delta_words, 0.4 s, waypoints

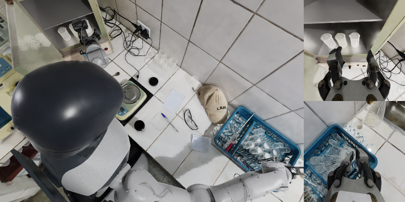R 669 860 -69, 76 65 1, 1 0 -100, 6. L -362 738 669, -40 24 89, 91 0 41, 70. Camera 1016, 0 94 33, 100 0 0

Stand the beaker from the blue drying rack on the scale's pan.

R left 58 up 117 near 11 ccw 5 tipright 5 close 6 L right 0 open 1
